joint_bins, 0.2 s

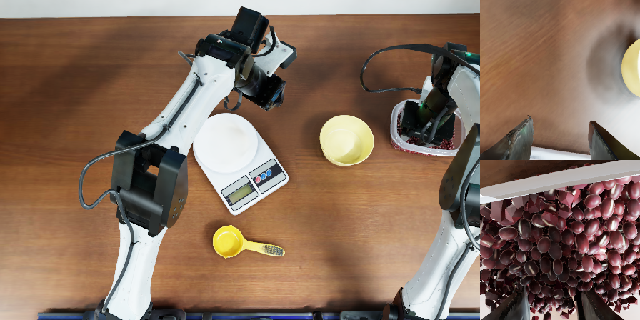R joints -13 128 100 -70 -1 7, 392 -335 43, -12 3 -99, -34 -94 1, 29. L joints -25 133 119 -55 20 12, 466 -25 115, 16 -46 -87, -65 -72 26, 41. Camera 29 35 908, 34 1 -94, 0 -100 -1

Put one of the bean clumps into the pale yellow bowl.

128 128 128 128 128 128 77 128 127 127 129 129 128 112
